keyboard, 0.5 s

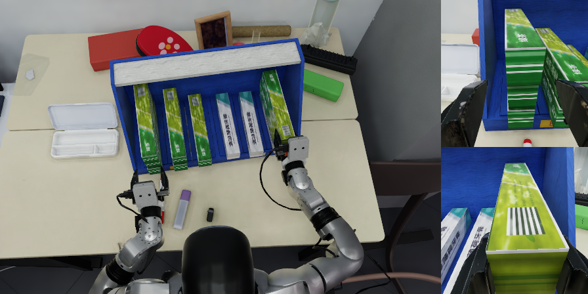R 187 882 437, -17 10 98, 98 2 17, 36. L -170 872 315, -14 12 98, 99 -1 14, 59. Camera 1035, 1 91 40, 100 -1 0

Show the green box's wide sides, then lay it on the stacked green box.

R> w1 x13 L> d1 r1 w1
